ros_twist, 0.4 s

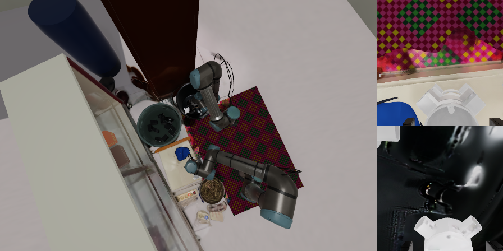R 315 -521 43, 36 0 -93, -1 100 0, 76. L 450 28 305, -5 -4 -100, 1 100 -4, 76. Camera 450 -31 1459, -6 -21 -98, -95 30 -1

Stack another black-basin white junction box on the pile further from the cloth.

right_twist: {linear: {x: 0.004, y: 0.000, z: -0.011}, angular: {x: 0.00, y: 0.00, z: 0.00}}
right_gripper: {position: 0.072}
left_twist: {linear: {x: 0.009, y: 0.094, z: 0.162}, angular: {x: 0.00, y: 0.00, z: 0.00}}
left_gripper: {position: 0.076}
